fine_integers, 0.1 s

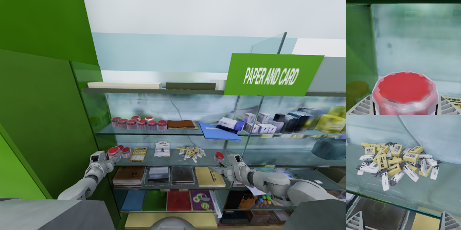R 264 -283 116, 77 28 -57, 34 -94 0, 87. L 298 418 183, 95 17 -26, 18 -98 -1, 70. Base. Camera -231 25 675, 93 -1 -36, -1 -100 2
26397,-28311,11581,-26149,-4586,-13625,8692,29810,41757,18313,-23994,-2083,-18386,7038,0,0,0

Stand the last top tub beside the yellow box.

26397,-28300,11598,-26143,-4596,-13636,8792,30649,41862,15563,-23939,-2568,-18067,6623,-1,0,2
